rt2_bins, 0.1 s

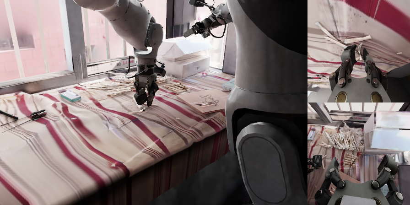R 459 -243 224, 82 13 -56, 14 -99 -3, 121. L 377 80 21, 0 -1 -100, -94 -33 0, 17. Camera -286 621 397, 69 -60 -40, -65 -76 1

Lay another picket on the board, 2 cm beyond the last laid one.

0 128 128 128 128 128 128 0 128 128 126 128 128 128 217
